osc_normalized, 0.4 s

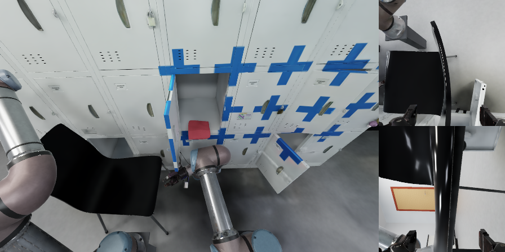R 349 178 -15, -50 87 3, 0 3 -100, 87. L 367 736 441, -10 -26 -96, 3 96 -26, 87. Camera -51 -15 982, 68 1 -73, -1 -100 -2

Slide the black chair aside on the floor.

[0.002, 0.031, 0.001, 0.000, 0.000, 0.000, -0.99, 0.000, -0.011, -0.029, 0.000, 0.000, 0.000, -1.00]
